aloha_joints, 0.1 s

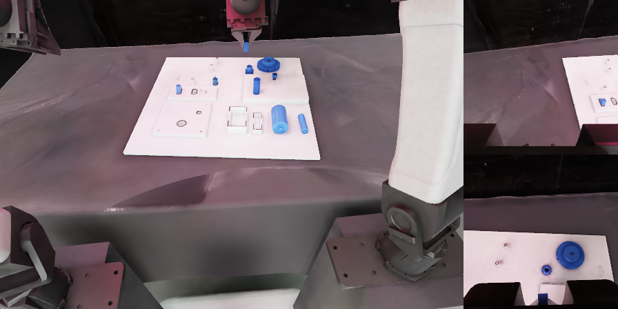R joints 26 112 93 -34 22 23, 457 -84 116, 68 -9 -73, -10 -99 2, 9. L joints 14 74 60 -26 23 17, 357 283 175, 78 -21 -59, -25 -97 1, 26. Camera -137 -2 393, 68 -5 -73, -10 -99 -3
[0.246, 1.297, 1.056, -0.455, 0.401, 0.305, 0.35, 0.446, 1.947, 1.626, -0.586, 0.377, 0.406, 0.12]

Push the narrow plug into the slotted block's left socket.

[0.246, 1.297, 1.056, -0.455, 0.401, 0.305, 0.36, 0.538, 2.006, 1.747, -0.723, 0.471, 0.523, 0.00]
